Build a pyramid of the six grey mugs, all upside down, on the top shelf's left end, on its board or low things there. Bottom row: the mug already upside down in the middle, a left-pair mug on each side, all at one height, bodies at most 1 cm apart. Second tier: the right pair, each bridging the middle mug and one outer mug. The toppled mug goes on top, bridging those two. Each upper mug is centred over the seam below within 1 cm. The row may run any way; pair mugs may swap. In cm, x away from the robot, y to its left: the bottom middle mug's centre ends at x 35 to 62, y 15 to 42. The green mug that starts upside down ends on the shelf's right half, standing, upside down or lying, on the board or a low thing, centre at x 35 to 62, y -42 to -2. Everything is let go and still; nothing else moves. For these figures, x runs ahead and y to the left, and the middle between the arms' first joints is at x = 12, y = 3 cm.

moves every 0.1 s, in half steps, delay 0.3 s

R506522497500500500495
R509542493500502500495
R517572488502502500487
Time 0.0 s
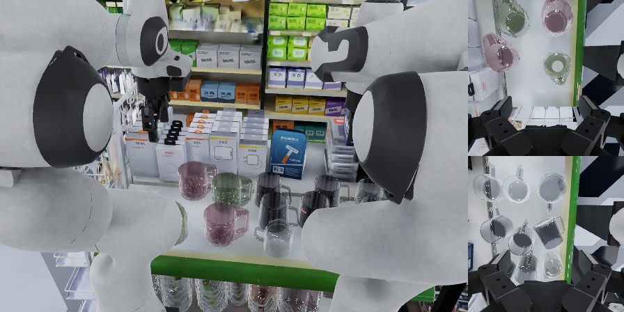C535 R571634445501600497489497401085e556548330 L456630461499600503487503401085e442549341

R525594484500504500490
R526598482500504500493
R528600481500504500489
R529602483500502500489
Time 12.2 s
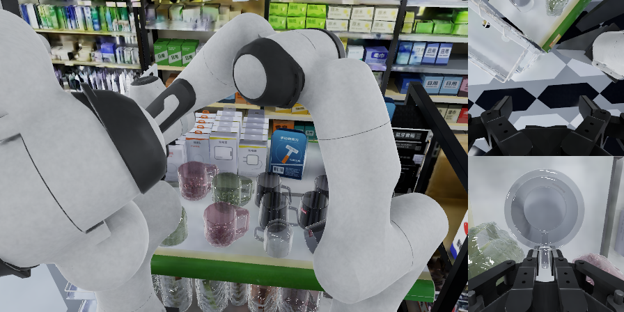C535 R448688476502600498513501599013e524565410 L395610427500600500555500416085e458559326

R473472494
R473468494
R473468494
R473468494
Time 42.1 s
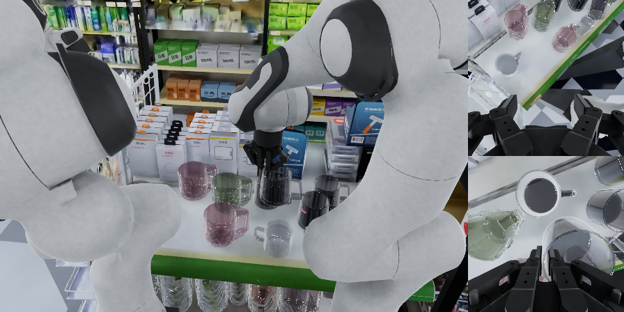C535 R521669468496600499588503453007e554541375 L424614446539592503560477423073e449552336

R514442455472522519493 L574512524488490475495
R509452461477518516493 L560512517490492481500
R507452461476520520493 L566514514488492479500
R502452456472526523493 L576516515486492475500
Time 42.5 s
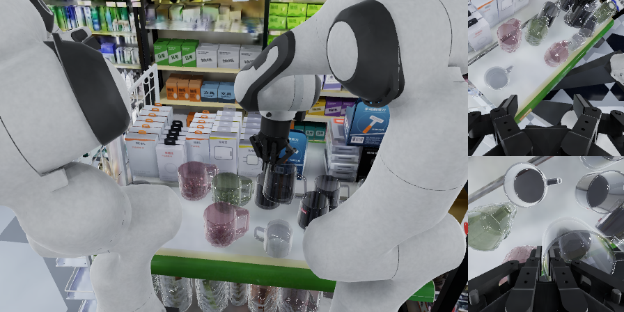C535 R524662464491599489583501444007e556541371 L433614450550587502560468427070e447550339

R496450452468530527493 L588516518483490471495
R492446453466532529493 L596520518481490470495
R484444457467534531493 L596520516479490472493
R479444462467534533493 L594520514477488472500
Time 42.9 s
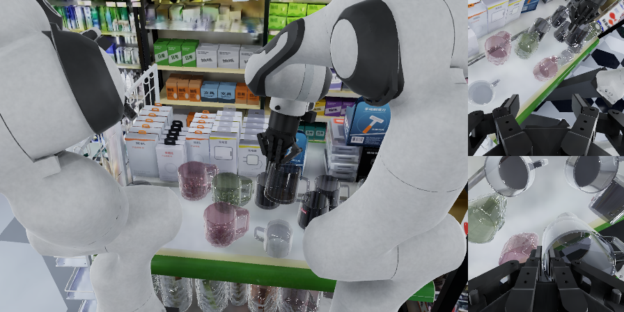C535 R526659459481596477575499434007e557541371 L442615454560580501558456431067e445548342

R471444468467534537493 L592520514477488472500
R468444475469534539493 L589520512477488472500
R464446483469534541493 L587520510476488474495
R463446489471532541493 L585520509474490474495
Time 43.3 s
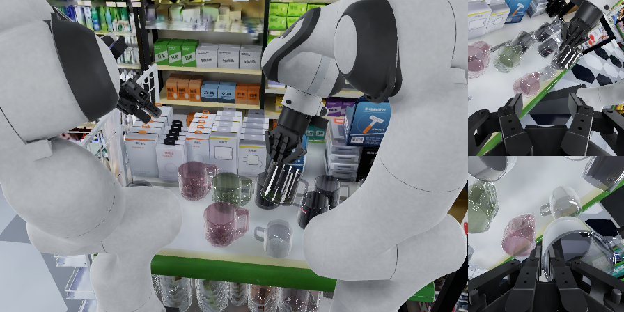C535 R526655454464587467563496422007e558541371 L456616457573568496553441439059e443546347

R462446497472532543493 L583520509474490476494
R460446506474532544493 L583520507474490476500
R461444513476532546493 L581520505472490476500
R464442521478532548493 L579520505472490476500
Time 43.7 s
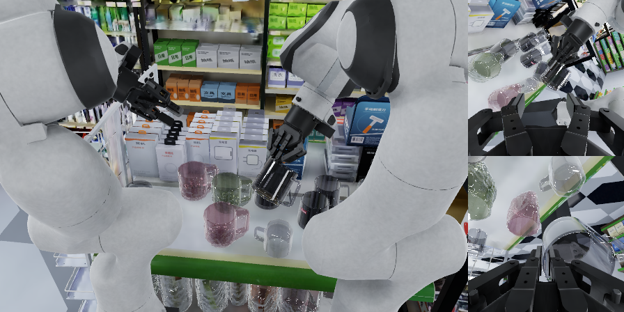C535 R522651452445575464549494413007e560541373 L469618459583556493546426450054e441544353

R466440529480532550493 L577518503470490479495
R471438537482532552493 L575518503470492479495
R478438544487532553493 L572518502470492479494
R482438550491532555493 L572518500468492479500
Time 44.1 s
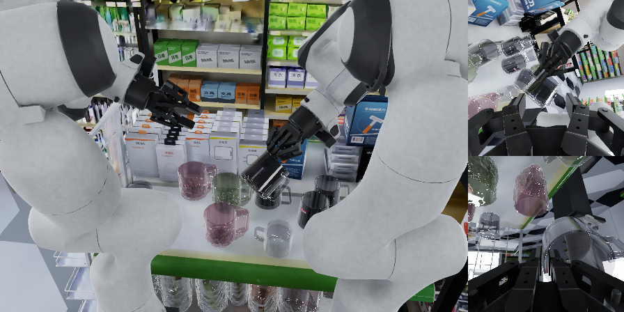C535 R518647454426559467535491407007e561541377 L480619460590543491537415463052e440543359

R491436557495532555493 L568518498468494481500
R495436561499532556493 L566516496468494481500
R506436568503532556493 L558512495472496482500
R514434571505532556493 L552508493475496484500
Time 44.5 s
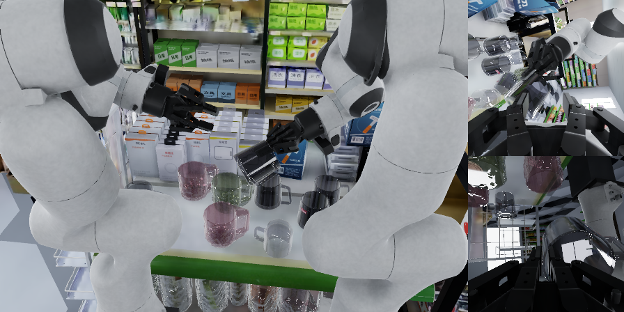C535 R516643460411539477519488403007e563542382 L490621462595531489528406478045e440541366

R525434574509532555493 L539506492479498488495
R528436572511530553493 L529502491483500489495
R525442558512524543493 L521498490489500493500
R525446550513520537493 L515494489493502493500
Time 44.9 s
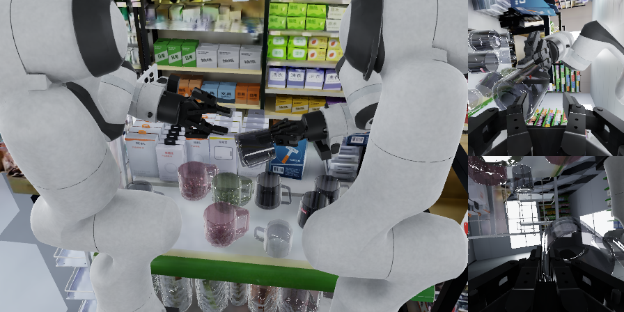C535 R517638469402518493505487401007e565544388 L498624463597522489521403492044e441541372

R522446542515516533493 L511492487495502494500
R521444536515516531493 L509492485497502494500
R519446532514514527493 L509492485
R519448528514512525493 L509492485
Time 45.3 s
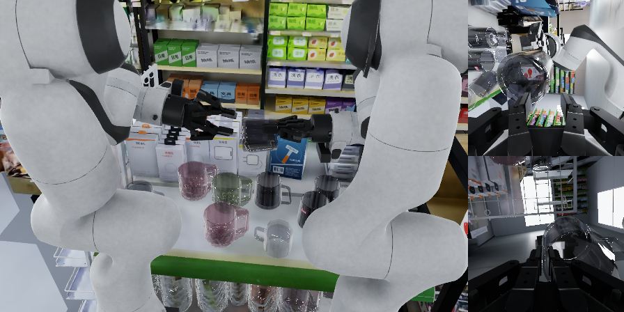C535 R521636477400502505494487401007e567547395 L501625463598519489519402497040e441541374

R514450521514508521493 L507494487
R512450519516508519493 L503496492
R514450519516510519493 L501498494
R514448521516510521493 L498498498
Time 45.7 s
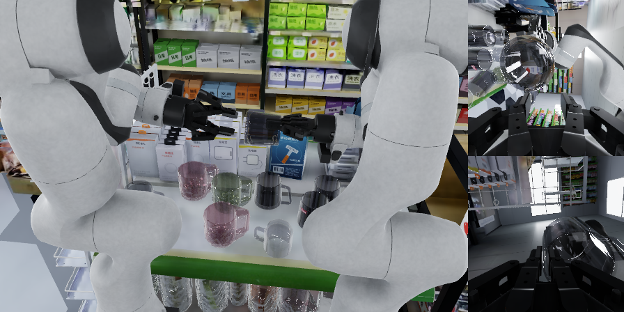C535 R524635481401495511490487401007e569548398 L501624463598517489517402498040e441541374

R516450519514510521493
R513452515514508517493 L496498500
R509454513513506515493 L496498500
R507454509513506513493 L498498498
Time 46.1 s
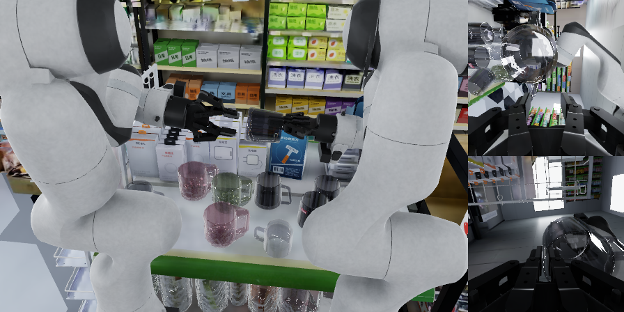C535 R525634482401491514487488402007e569549399 L502624462598517488517401499040e441541374

R505452508515504513493
R505454508515504513493
R505454508513504513493
R505462506511504511493
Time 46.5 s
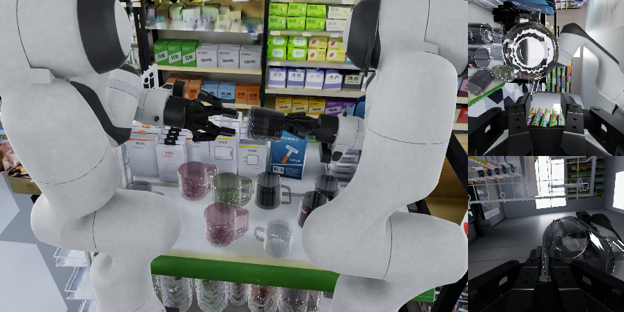C535 R526634483402490515486488402007e570549400 L502624462598517488516401499040e441541374

R502474502507502507493
R498486500
R496494498
R494496499
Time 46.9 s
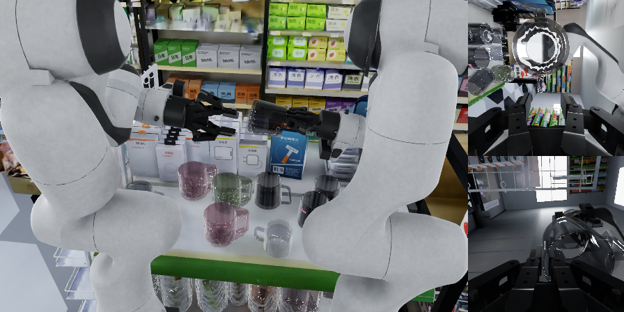C535 R527629484403484516485492401007e570549400 L502623462598517488516401498040e441541373

R496498498
hold
hold
hold
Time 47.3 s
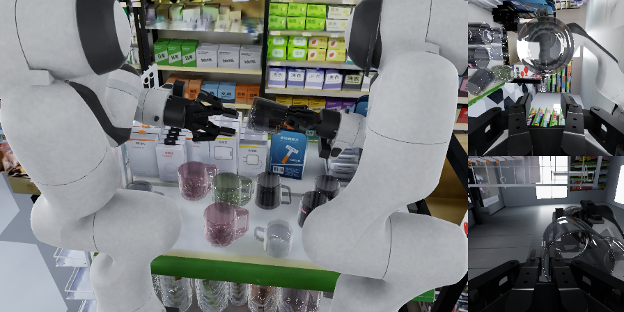C535 R527628484403483516485493401007e570549399 L502623461598516488516401498040e441541373

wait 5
L516504503
L532508501504500500500
L548510502
L556516503506500499500
L555518507
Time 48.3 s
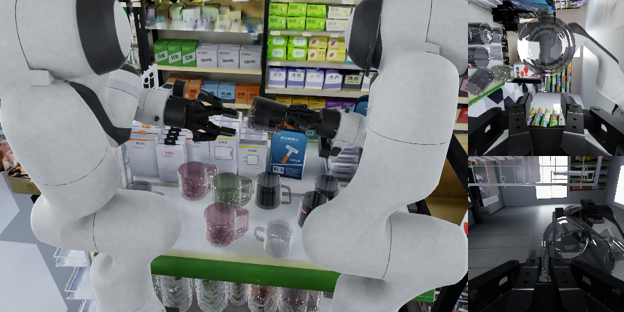C535 R527628484403483516485493401007e570549399 L502623461598516488516401498040e441541373

L551518512
L542516518
L536516521
L526516520
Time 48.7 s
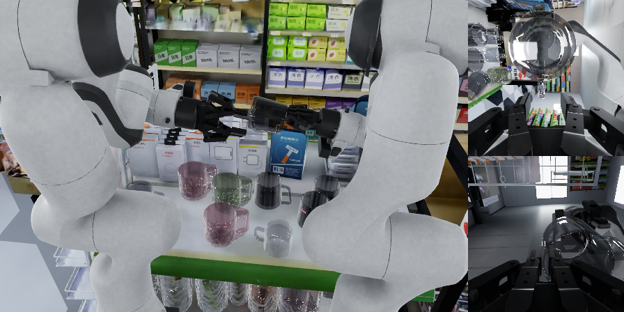C535 R527628484403483516485493401007e570549399 L509624461598515488515401496040e442541374

L518514521
L514512519
L512510519
L512508519502500502460
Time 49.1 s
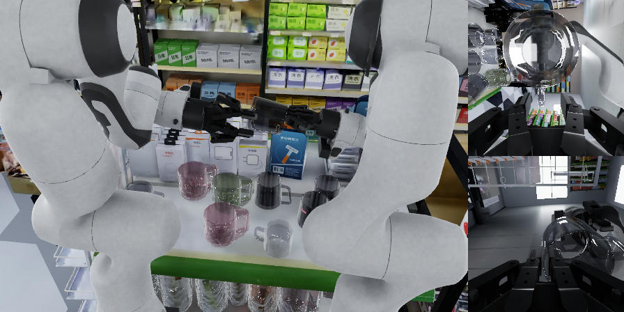C535 R527628484403483516485493401007e570549399 L513624461598515489515401495040e443540375

L512508519502500502460
L511508515500500502463
L509506511500502500472
L505504506500500500481
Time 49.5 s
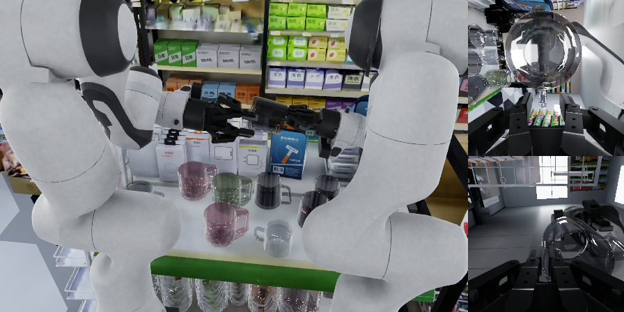C535 R527628484403483516485493401007e570549399 L513625462598515489515401495033e443540375

L500500504500500500487
R496498496502498500523 L500496502500500500487
R496498496502498500523 L500496502500500500487
R496498496502498500521 L500496502
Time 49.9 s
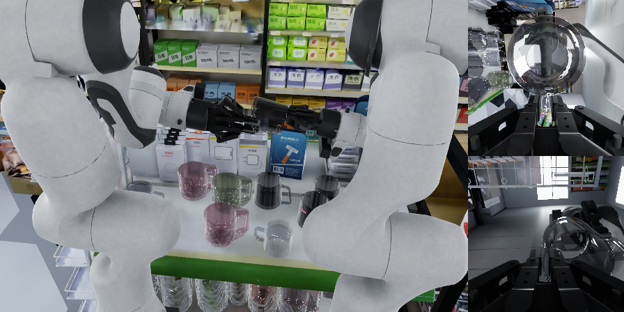C535 R527628485403484517484492402007e570549399 L515626463598516489516401495013e443540378

R500502496500500500512 L498492500
R523512492498500498500 L470488501
R545518488496498498500 L444484503498500500490
R542524478487492491500 L430490498487502511490
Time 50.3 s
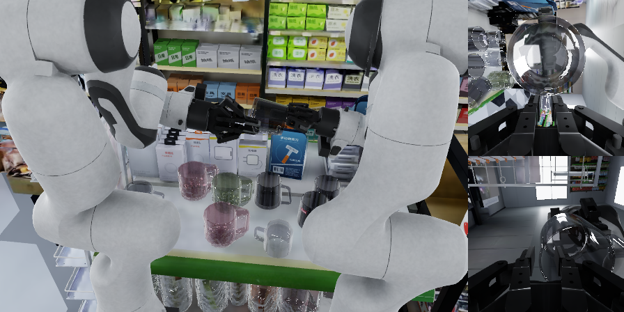C535 R526627484403484516485493401028e570549398 L515627464598517488516401495013e443540379

R532528471481486486500 L427496490476504520490
R511530465474480480500 L435500488466502529490
R493528464472476476500 L444504485461500534490
R481528468469476471500 L450506482459500540490
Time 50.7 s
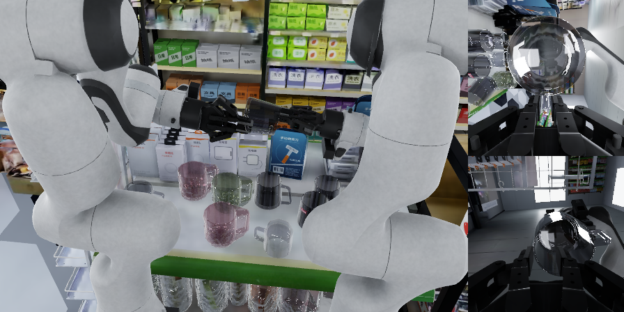C535 R529629482402486514487490401030e570548398 L509628465597520488520402497013e443540379

R473530468467476465500 L452512482460498544490
R471532468468476461500 L449516486462494546490
R473534468468476459500 L447518491464492547490
R481534468470478456500 L443518493464488549490
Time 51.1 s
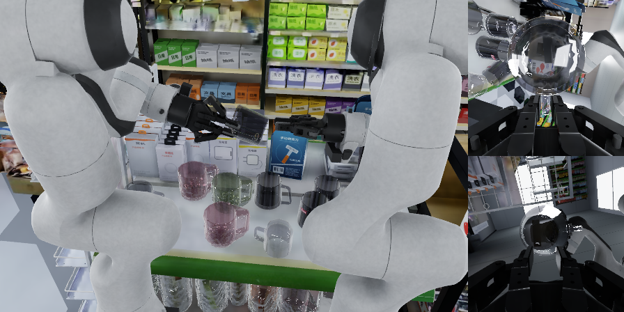C535 R528633475400497503498476403030e570547396 L502631465593532483535407513013e442540378

R485536469470480456500 L439520495466486551490
R491536471474482454500 L436520498468484551490
R496536474474482452500 L434520502471482553490
R502536476477484450500 L430522506473480553490
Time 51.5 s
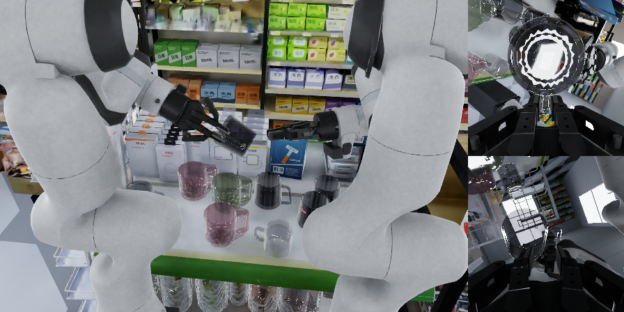C535 R524637468402515489504460409030e567545391 L495635465585549478553421530013e443540377

R504536480479484450500 L428522508475478554490
R509536483481486447500 L425522513477474554490
R513536487483488447500 L423524517479474554490
R516536495487490447500 L422526523483472554490
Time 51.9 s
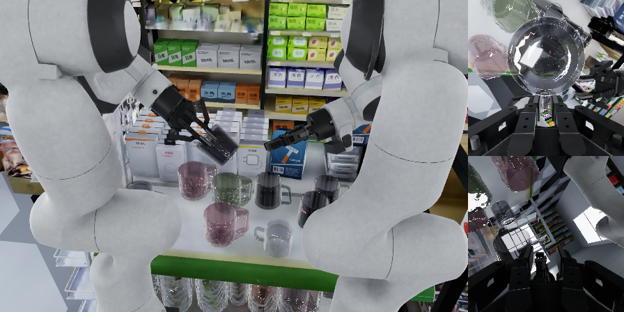C535 R522642461409533476503446416030e565544387 L486639466572564475568441544013e444540376

R518538498489490445500 L420528527485470554490
R521538506493492444500 L419530533489468555490
R521538510495492444500 L417532539489466555490
R522538518499494444500 L418534545493464553490
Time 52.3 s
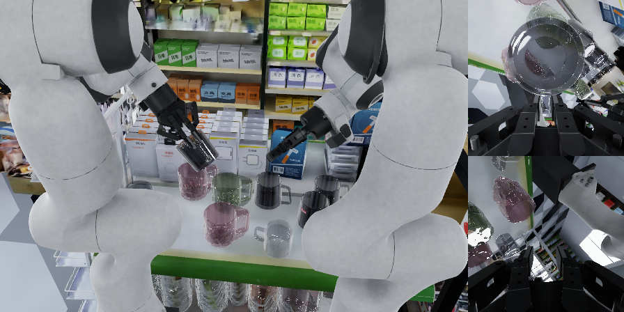C535 R524647457422552466494439421030e563543383 L476643469557578476574463557013e445540377

R522538524503494444500 L418534549497464553490
R521538534507496445500 L419536555500462550490
R520538540511498447500 L419536557502462550490
R514540549518498448500 L423536563506460548490
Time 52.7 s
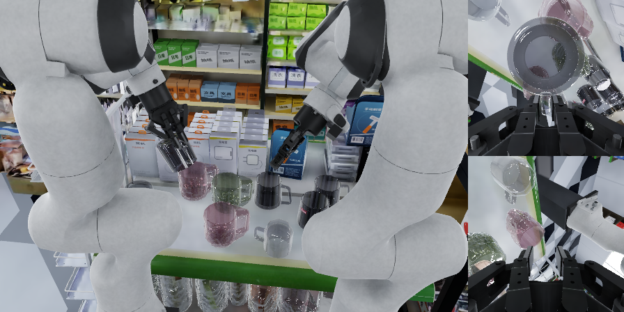C535 R527652456441570460480440423030e561542381 L465648475539590480571484569013e446540378

R511540555521500448500 L426536567510460547490
R499542562526500452500 L432544566514462543490
R490544567530500455500 L438552566517462539490
R488538549523500470500 L454542546512472527490
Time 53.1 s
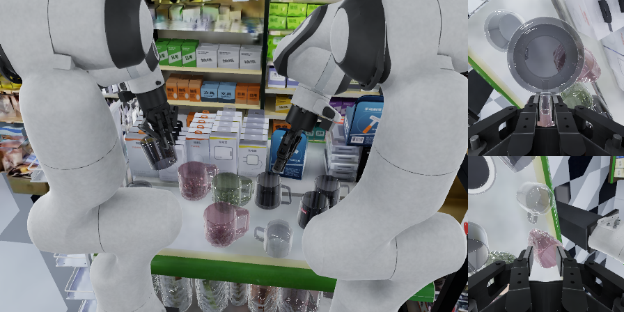C535 R530658460463586464466451419030e559542380 L455653484521597488560497580013e447541383

R482548552526500474500 L464556529510480521490
R481558556528502473500 L471568517507484515490
R484554550524502478500 L475560508505488514490
R480560542519500482500 L480560500503490510490
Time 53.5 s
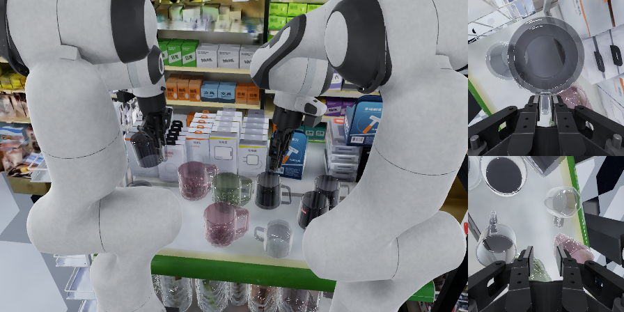C535 R528662468482596477458471414030e557542380 L448660493506600497548500588013e447541390

R479562538517500486500 L484552495503492508490
R483562536515500489500 L484546495503494506490
R485558531513500491500 L485538493503496506490
R486552527509500493500 L485532493503496506490
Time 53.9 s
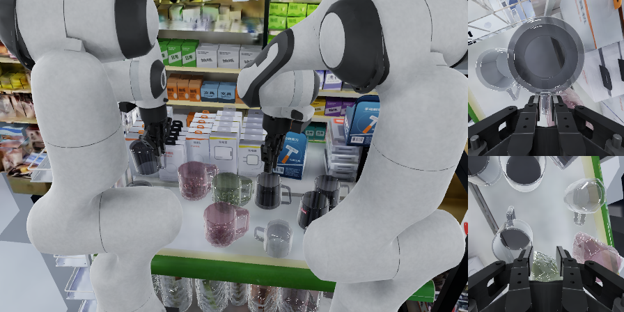C535 R526667474493599489455487412030e555543383 L447669495503600498544500590013e446542396

R490544521506500495500 L485526493505496506490
R493538517 L485522491505496506490
R495536514 L485520491503496506490
R495534512 L487520489503496506490
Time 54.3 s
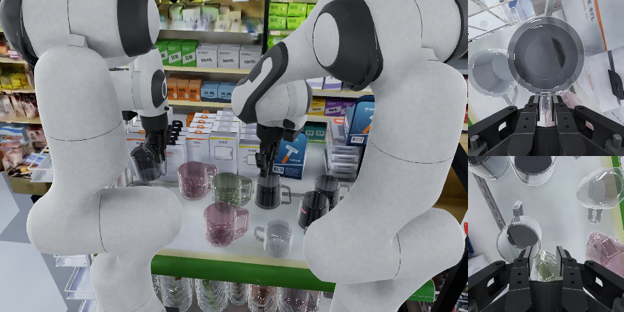C535 R524674477498600495454494411030e554544387 L446675496503600498544501590013e446544401

R495536512 L487520491503496506490
R495534510 L487518491505496506490
R495530510 L487512491503496506490
R497524510 L487506491503496506490
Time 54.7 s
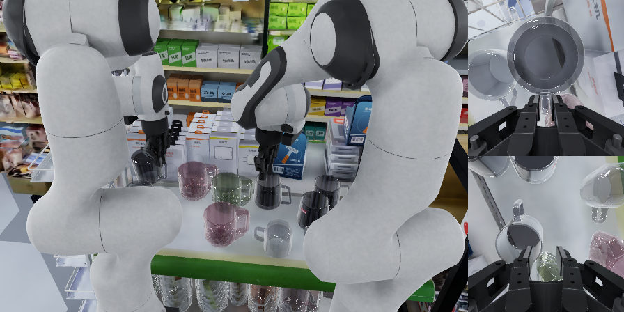C535 R523677478498600495454495411030e553545389 L446678495502600498544501590013e446544403

R497520510 L487502491503496506490
R497516510 L487498493505496506490
R497516510 L487498493504496504490
R497516510 L487498493504494504490
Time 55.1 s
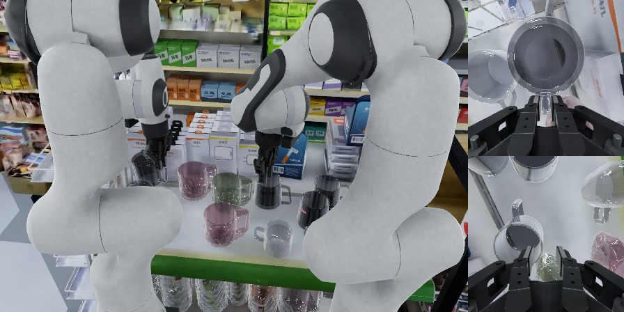C535 R523679478498600495454495411030e553545391 L446680495502600498544501590013e446545404

R497516508 L489498491502496504490
R497512506 L493496491
R497506506 L497494492
R497500506 L500492496
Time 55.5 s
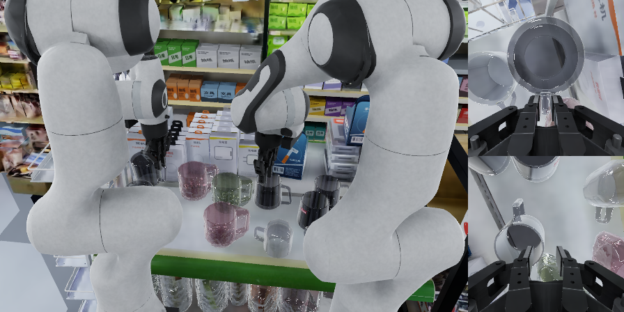C535 R523679478498600496454495411030e553546391 L445681495501600499543500590013e445545404

R499496506 L500492496
R498494504 L500492498
R500496502 L500496498
hold
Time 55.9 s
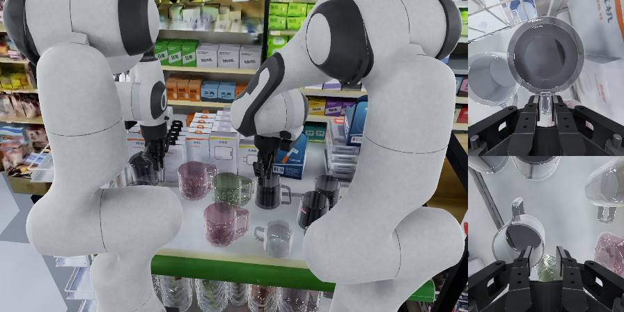C535 R523681479499600496454496411030e553546393 L445681495500600499542501591013e445545404

hold
hold
hold
hold
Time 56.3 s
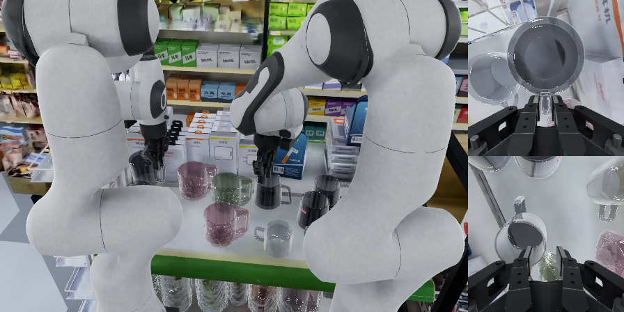C535 R523681479498600496454496411030e553546393 L445680494500600500542500591013e445544402

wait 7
R502512500 L502514500500500502490
R502526498 L502524500
R502540498 L504536498504500504490
R502550500 L504542500506500503490
R502556504 L506546499507500505490
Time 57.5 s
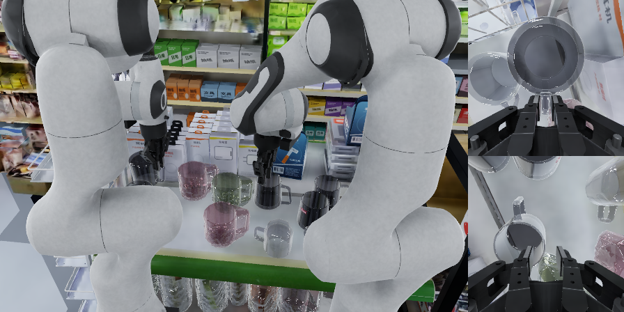C535 R523681479499600495454495411030e553546393 L444680494499600500542501591013e445544403

R501558506 L508546499507498505490
R503554506 L508542501506498503490
R503548506506500501500 L508538503
R503534506506500501500 L504534504
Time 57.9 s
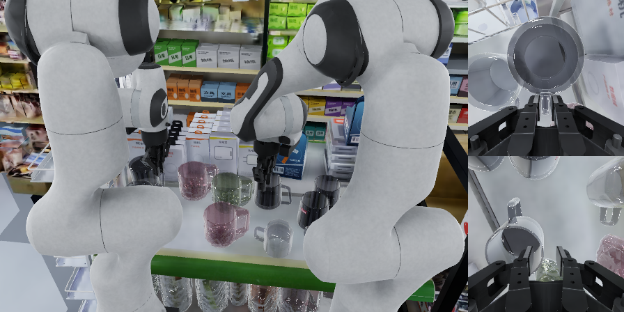C535 R523687478499600494454494411030e552548397 L444685493497600501543500590013e445545405

R503520506506500501500 L503530506
R503510506 L501522506
R503504506506500501500 L501516506
R503502506506500501500 L501510506
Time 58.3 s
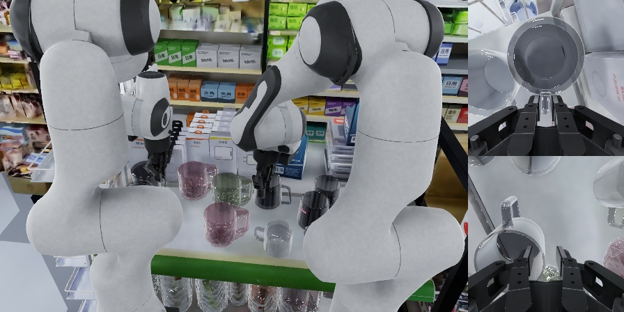C535 R523693478499600494455494411030e552550401 L445690493496600502543500590013e445546408

R503502506 L501506506
R504504502504500500470 L501506506502500502519
R504506498502500500470 L501504506502500502519
R502504496502500500474 L501504506502500500519
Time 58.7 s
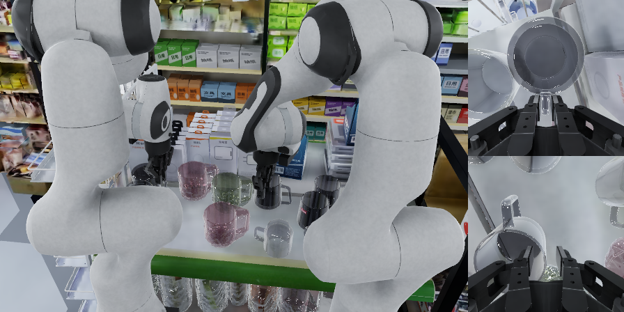C535 R523693479498600495454495411030e552550402 L445691493496600502543500590013e445547410

R500504498500500500483 L502504502500498500512
R500502498500500500492 L504490498
R500502498500500500494 L509474493
R500476498500500500494 L508448495
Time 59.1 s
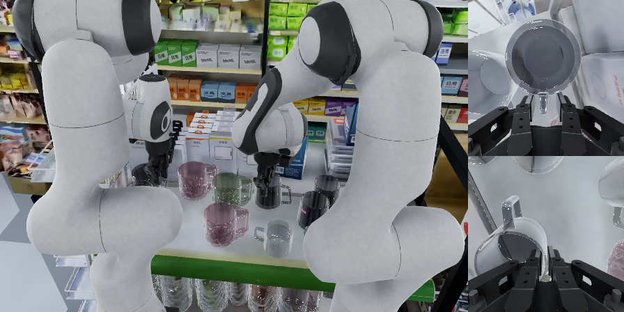C535 R523694479498600496454496411007e552550402 L445691494495600504543499590030e445547410

R500450498500500500494 L505426493
R500404498 L501392488496500498500
R500362496 L498366482494504497500
R503328490496504502494 L506362459485514487500
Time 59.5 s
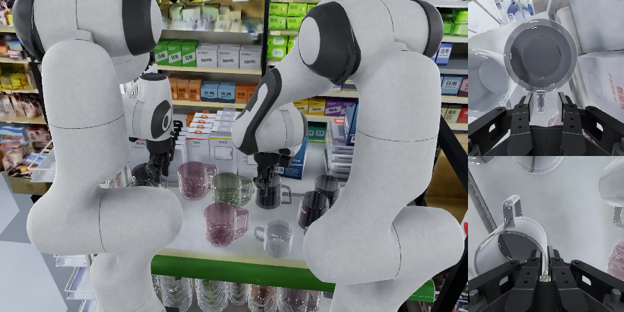C535 R523694479498600497455496411007e552550401 L446689494495600505542498591032e445546408

R499356490496504502494 L508396457487514487500
R500352482493506507494 L515408440482520481500
R507376463481514512494 L524428428478526476500
R514386449471524517494 L535438417475532468500
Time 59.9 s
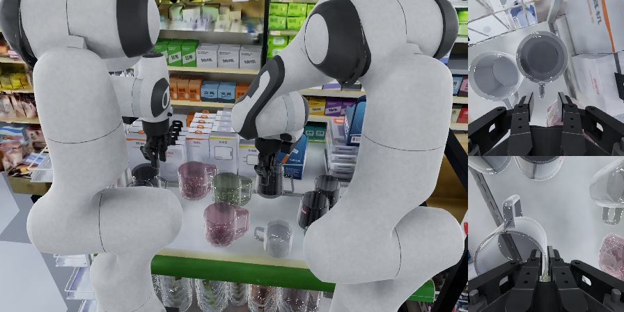C535 R524680479499600496454497412007e553546393 L446674494497600502542499591032e446543397

R515416461477518516494 L531452437482526474500
R514428459476520518494 L537454439485526469500
R510434453472524523494 L547452436485528465500
R505436443466528527494 L556450431486532459500
